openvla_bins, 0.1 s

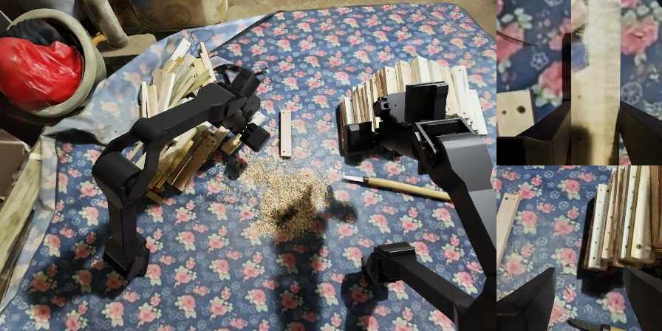R 285 -82 655, -7 -27 96, 99 -13 4, 45. L -13 -101 839, 22 15 96, 75 61 -27, 27. Camera 781, -1 -38 -93

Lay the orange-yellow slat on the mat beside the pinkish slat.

128 128 128 128 128 128 133 131 126 130 127 120 107 0
